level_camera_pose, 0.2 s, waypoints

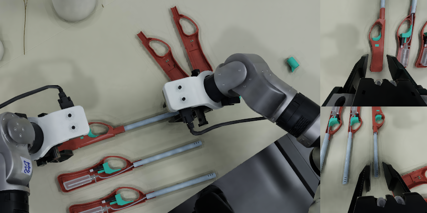R 20 809 175, -66 72 -21, -31 -1 95, 24. L -164 798 121, 32 94 12, 33 1 -95, 43. Camera 827, 0 97 22, 100 0 0
R505702294434572479469499595024 L459699280532594512533501405043

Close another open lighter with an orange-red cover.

R508696295433571478469500595045 L459693279538591515535501406044
